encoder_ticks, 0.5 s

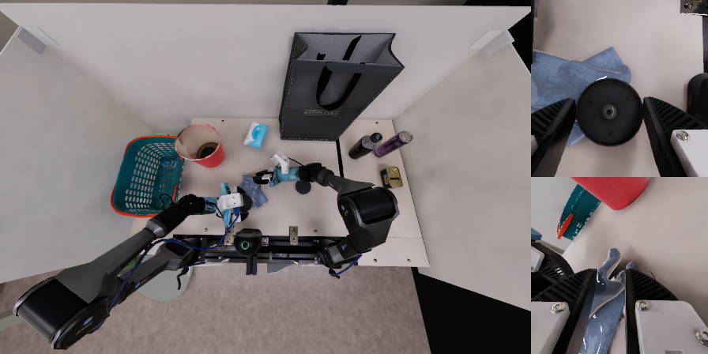R joints 14 114 -50 91 60 -98, 296 14 53, 3 91 -41, 66 -33 -67, 29. L joints -27 75 -28 -55 35 98, 180 68 51, 12 -60 -79, -99 -16 -4, 72. Camera 110 -25 690, 28 0 -96, 1 -100 0
2210,3344,1477,3087,2735,934,29,1742,2897,1733,1419,2446,3162,72

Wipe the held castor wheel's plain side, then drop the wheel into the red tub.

2225,3300,1439,3036,2715,1046,28,1748,2815,1634,1580,2559,2954,55
